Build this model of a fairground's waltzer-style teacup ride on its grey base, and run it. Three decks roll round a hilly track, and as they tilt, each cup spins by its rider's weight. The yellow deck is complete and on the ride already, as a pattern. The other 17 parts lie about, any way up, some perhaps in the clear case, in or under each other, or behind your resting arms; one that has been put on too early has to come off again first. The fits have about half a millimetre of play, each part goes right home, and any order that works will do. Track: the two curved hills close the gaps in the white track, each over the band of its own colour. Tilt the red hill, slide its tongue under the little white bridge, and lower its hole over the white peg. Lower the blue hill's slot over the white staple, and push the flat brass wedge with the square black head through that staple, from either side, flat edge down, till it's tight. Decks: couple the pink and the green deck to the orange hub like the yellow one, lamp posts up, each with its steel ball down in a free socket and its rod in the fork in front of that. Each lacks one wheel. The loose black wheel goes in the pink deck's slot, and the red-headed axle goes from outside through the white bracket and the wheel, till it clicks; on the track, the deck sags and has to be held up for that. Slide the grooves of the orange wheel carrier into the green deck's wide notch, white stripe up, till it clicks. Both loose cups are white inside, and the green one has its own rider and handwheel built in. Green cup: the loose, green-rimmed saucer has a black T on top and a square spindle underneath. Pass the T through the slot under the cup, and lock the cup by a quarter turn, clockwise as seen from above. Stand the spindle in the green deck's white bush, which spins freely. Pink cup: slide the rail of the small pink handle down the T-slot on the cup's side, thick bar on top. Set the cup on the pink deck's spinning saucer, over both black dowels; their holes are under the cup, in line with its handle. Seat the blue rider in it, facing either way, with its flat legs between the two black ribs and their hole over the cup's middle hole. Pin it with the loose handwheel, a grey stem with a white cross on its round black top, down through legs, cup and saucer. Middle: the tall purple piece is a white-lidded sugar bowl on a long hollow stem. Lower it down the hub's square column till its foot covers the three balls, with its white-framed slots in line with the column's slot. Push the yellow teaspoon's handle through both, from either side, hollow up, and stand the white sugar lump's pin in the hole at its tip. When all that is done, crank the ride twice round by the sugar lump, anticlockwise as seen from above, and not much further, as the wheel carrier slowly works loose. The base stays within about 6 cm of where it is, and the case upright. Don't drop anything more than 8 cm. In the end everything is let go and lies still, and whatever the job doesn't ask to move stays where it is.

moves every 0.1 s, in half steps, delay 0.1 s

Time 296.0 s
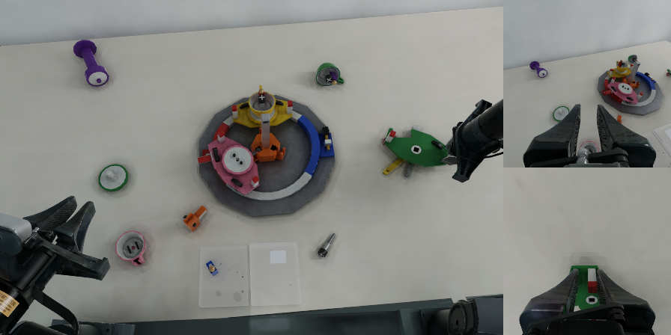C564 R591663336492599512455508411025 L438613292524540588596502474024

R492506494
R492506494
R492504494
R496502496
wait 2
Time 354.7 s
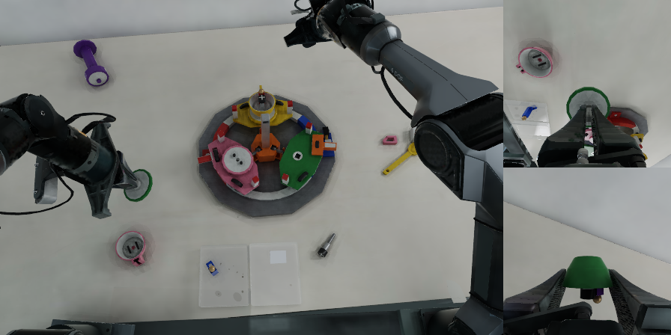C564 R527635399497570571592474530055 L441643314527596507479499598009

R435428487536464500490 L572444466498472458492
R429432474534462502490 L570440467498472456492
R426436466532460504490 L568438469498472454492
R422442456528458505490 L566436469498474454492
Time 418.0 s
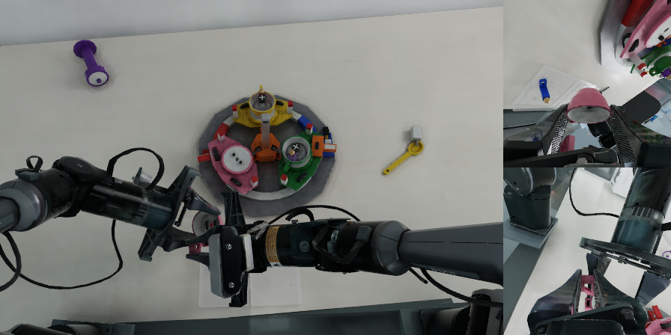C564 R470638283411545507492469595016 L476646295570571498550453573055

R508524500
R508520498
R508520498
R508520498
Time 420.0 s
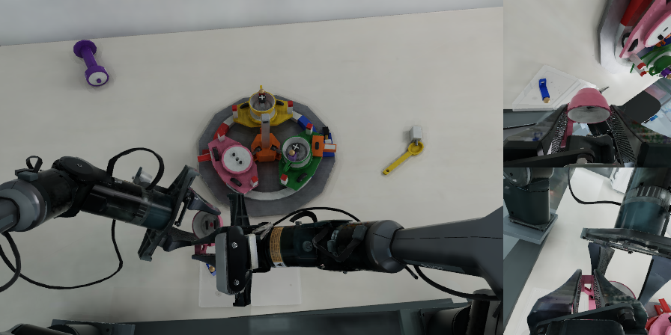C564 R471642283411545507494472596017 L476646295570571499550452572055

R504508502
R504508502
R504508502
R504508502
R504506502
R504506502
R504506502
R504506502
R504506502
R504506500
R504506500
R502506500
R502506500
R502506500
R502504500
R502504500
R502504500
R502504500
R502504500
R502504500
R500498498
R496492496498496500490
R498492494498498500490
R498490494500500498490
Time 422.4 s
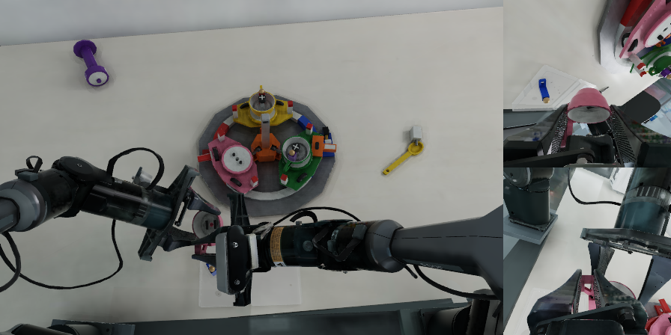C564 R471642283411545507493472596017 L476646295570571499550452572055

R498490494
R498490494
R496490496
R494488494
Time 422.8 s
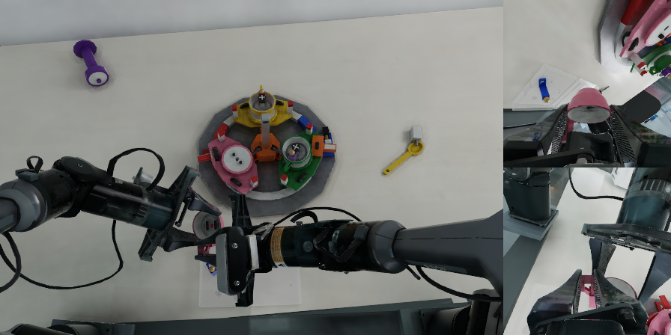C564 R472644283413548508493472596017 L476646295571571498550452572055

R488476493502498508490 L496502506
R486476493502498510490 L496502506
R488476495502498510490 L498502504
R490478496502498508490 L498502504
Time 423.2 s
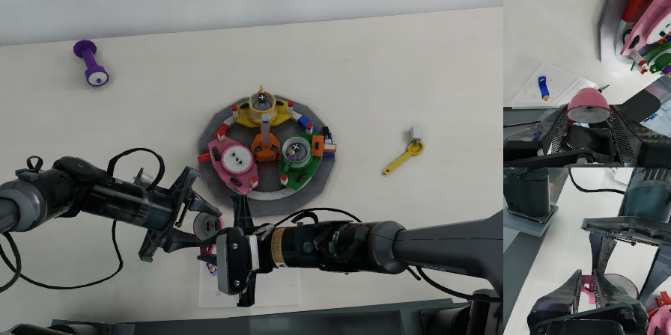C564 R473644283414550508493473596017 L477646295571571498550452572055

R490480496502496508490 L498502504
R492484498502498506490 L498502504
R494488498
R496492500
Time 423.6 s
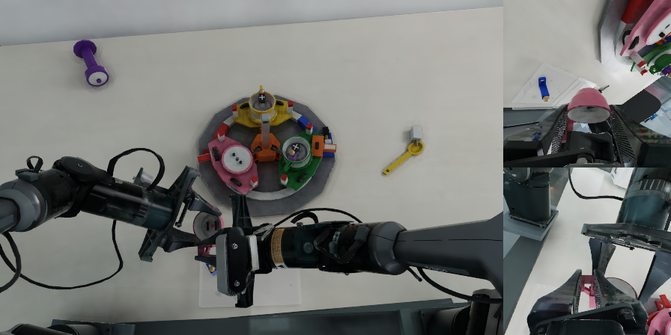C564 R472643283412547508494472596017 L476646295571571498550452572055

R496494500
hold
hold
hold
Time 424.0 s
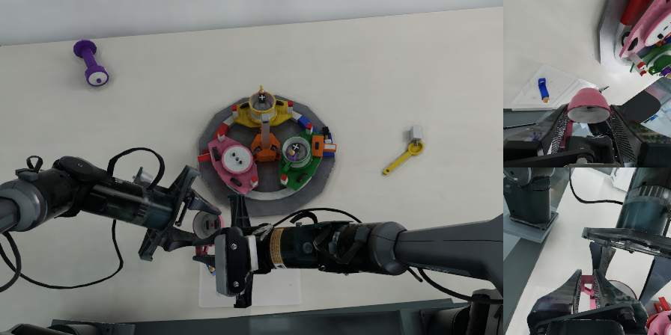C564 R471642283412546508493472596017 L476646295570571498550452572055

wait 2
R500500502498498498490
R502500502
R502504500
R506508504
R506510506
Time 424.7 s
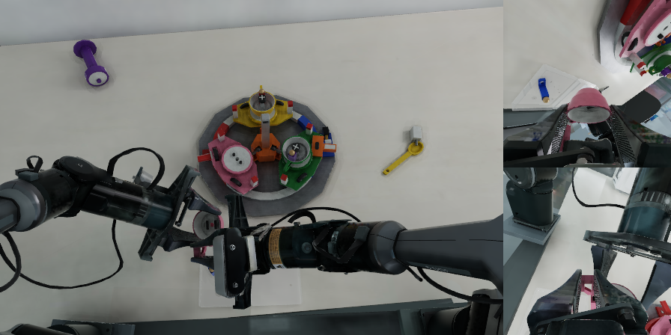C564 R471641282411546506492472596017 L476646295570571498550452572055

R506512506
R506512504
R506512502
R506512500
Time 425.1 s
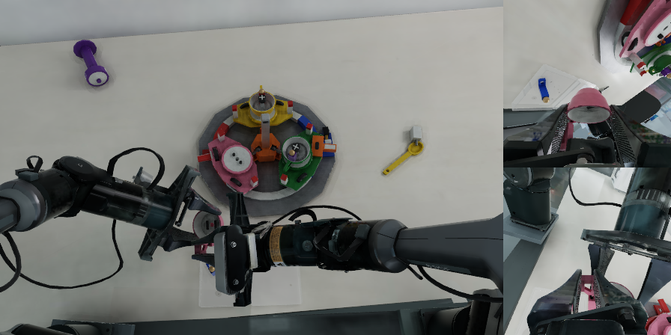C564 R471641283411546507493472596017 L476646295570571498550452572055

R504512498
R504512498
R504512498
R504512498
R504512498
R504508498
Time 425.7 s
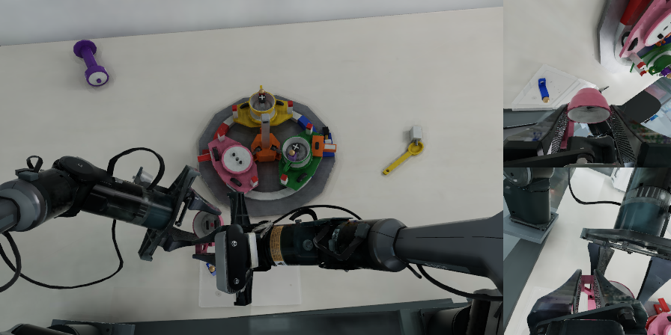C564 R471642283412546507493472596017 L476646295570571498550452572055

R502504500
hold
hold
hold
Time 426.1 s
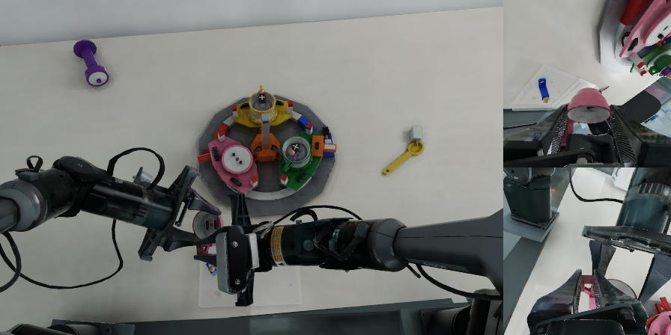C564 R472642283412547506492473596017 L476646295570571498550452572055

hold
R500502500502500502490
R498502500
R500504500
R502506504500502502490
R502508504
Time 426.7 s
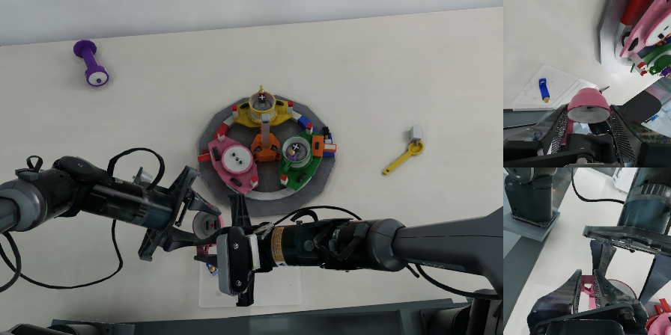C564 R472643283411546506492471595017 L476646295570571498550452572055

R502508504
R502506504
R500502502
hold
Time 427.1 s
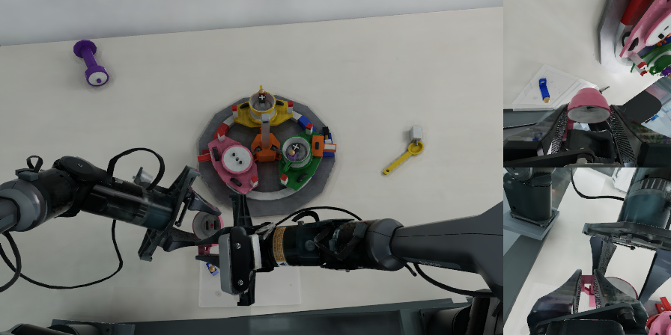C564 R472644283411546506492471595017 L476646295570571498550452572055

hold
hold
hold
hold
hold
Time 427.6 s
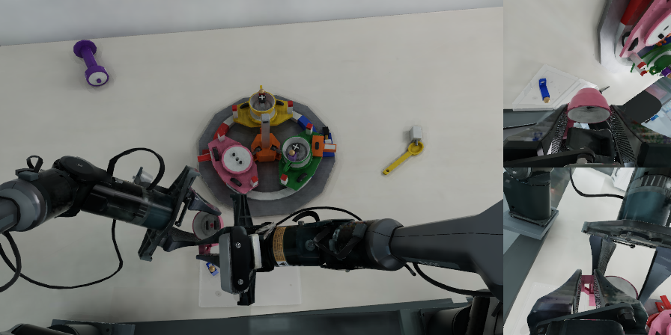C564 R472644284411546507493472596017 L476646295570571498550452572055

hold
R500502500
R500506500
R502508502
R504510504
R506512504
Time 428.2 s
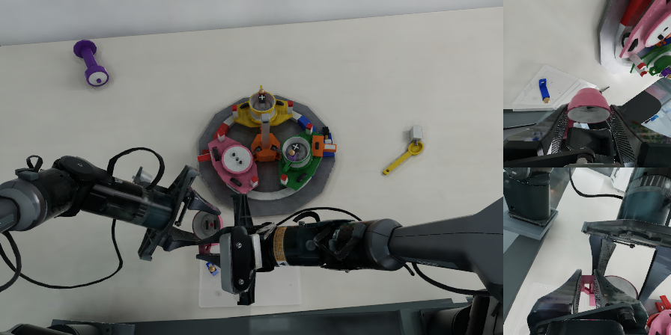C564 R472644284411545507493472596017 L476646295570571498550452572055

R506514504
R504510502
R504506502
R502506502
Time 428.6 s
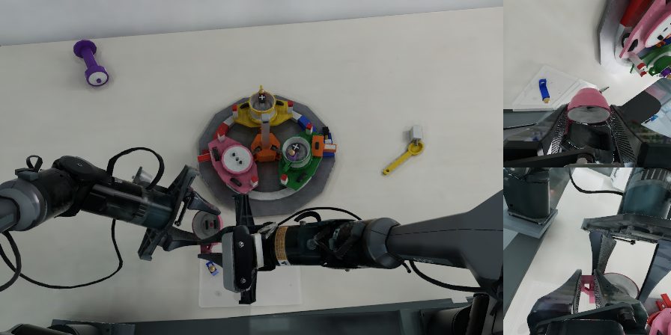C564 R473645284411545507493472596017 L476646295570571499550452572055

R502506502
R502504500
hold
hold
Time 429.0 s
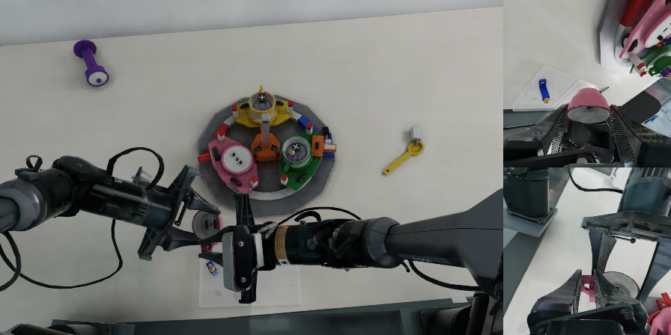C564 R473646285411545507493472596017 L476646295570571499550452572055

hold
R502500500502500500514
R500500500502500500506
hold
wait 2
